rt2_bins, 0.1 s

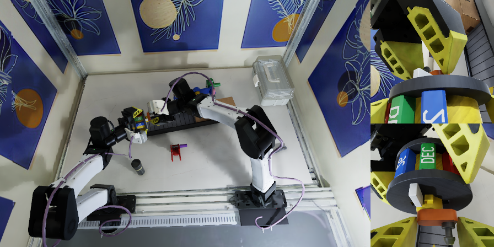R 314 127 196, -1 89 -45, 90 20 38, 35. L 297 164 192, 66 -72 -22, -41 -10 -91, 83. Camera -196 -23 941, 53 1 -85, -3 -100 -3

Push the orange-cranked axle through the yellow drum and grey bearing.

0 129 127 127 127 129 127 190 127 127 128 128 128 128 0
